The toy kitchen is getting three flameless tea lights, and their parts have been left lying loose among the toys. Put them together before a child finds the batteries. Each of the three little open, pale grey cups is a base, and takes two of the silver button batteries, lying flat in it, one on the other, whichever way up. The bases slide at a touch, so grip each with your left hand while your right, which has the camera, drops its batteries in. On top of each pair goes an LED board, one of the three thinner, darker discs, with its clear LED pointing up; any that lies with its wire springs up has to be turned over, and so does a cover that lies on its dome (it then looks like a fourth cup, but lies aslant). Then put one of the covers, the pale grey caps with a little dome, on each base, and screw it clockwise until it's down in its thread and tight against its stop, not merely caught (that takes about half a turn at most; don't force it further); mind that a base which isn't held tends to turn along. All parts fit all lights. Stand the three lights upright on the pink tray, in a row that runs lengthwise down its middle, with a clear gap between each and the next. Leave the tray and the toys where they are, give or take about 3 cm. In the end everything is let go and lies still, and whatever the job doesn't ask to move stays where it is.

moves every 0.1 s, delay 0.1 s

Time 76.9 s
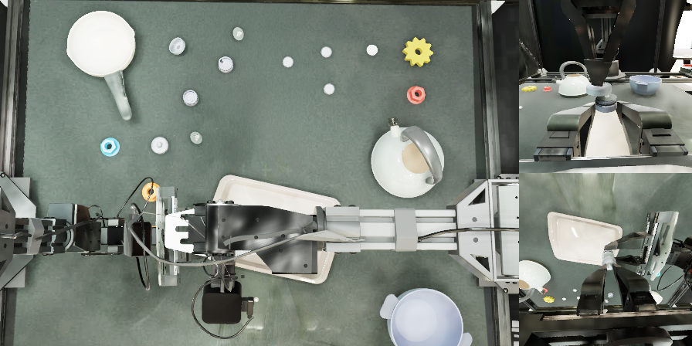C584 R497680252500600499400500500008 L499688249600492503497501600024

R500500493
R500501496
R500501499
hold
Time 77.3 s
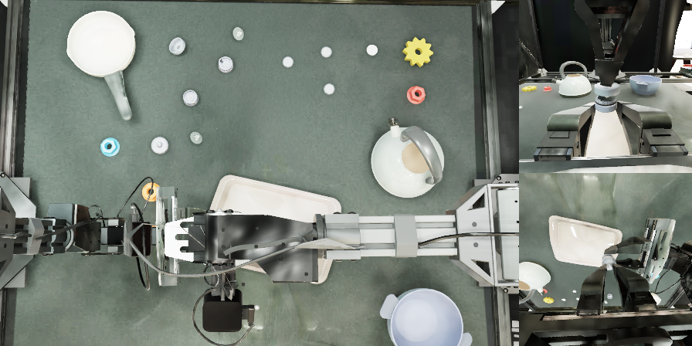C584 R497680250500600499400500499008 L499688249600492503497501600024

hold
R501503502
R501505502
R501505502
R501506502
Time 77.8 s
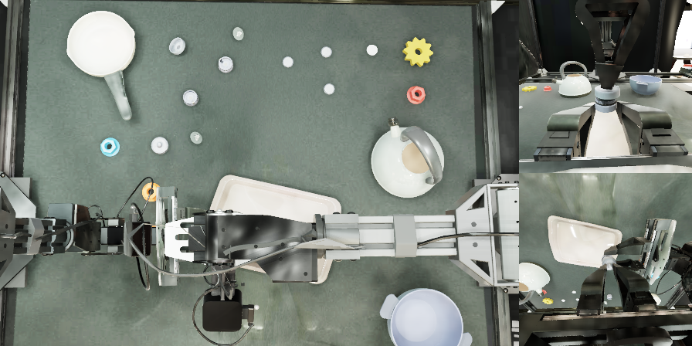C584 R497681249499600499400499499008 L499688249600492503497501600024

R502508502
R501508501
R500500500 L500498502
R500500500 L500499502
